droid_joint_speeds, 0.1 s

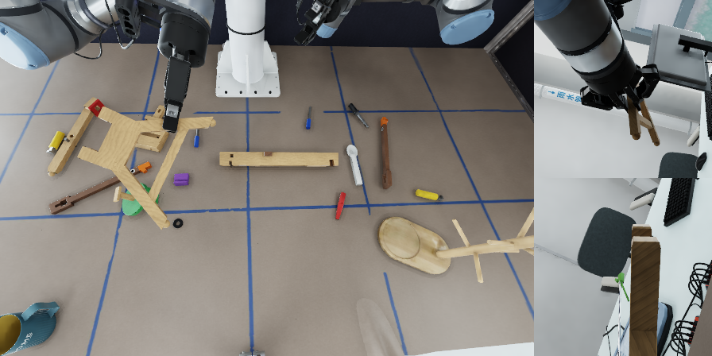R joints 25 -48 117 -110 40 -212, 562 -127 394, 90 -19 -39, -43 -33 -84, 15. L joints 9 -104 -116 -201 -32 -266, 289 136 384, 80 -60 3, -12 -21 -97, 58. Camera 807 5 703, -41 7 -91, 6 100 5

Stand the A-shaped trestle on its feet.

[0.11, 0.04, -0.05, 0.68, 0.57, -0.30, 1.00, 0.00, 0.00, 0.00, 0.00, 0.00, 0.00, 0.34]
